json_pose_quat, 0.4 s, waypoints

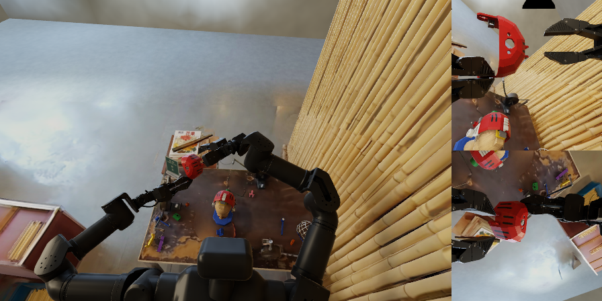R 537 113 481, 31 56 -77, 60 51 61, 41. L 489 188 347, 67 -70 -23, -67 -44 -59, 4. Camera -99 -3 1261, 66 1 -75, 5 -100 2
{"right": {"position": [0.537, 0.113, 0.481], "rotation": [0.036, 0.362, 0.868, 0.338], "gripper": 0.041}, "left": {"position": [0.489, 0.188, 0.347], "rotation": [0.047, 0.584, -0.525, 0.617], "gripper": 0.004}}

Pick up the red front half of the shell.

{"right": {"position": [0.540, 0.112, 0.474], "rotation": [0.039, 0.374, 0.858, 0.350]}, "left": {"position": [0.492, 0.198, 0.356], "rotation": [0.030, 0.580, -0.518, 0.628], "gripper": 0.000}}
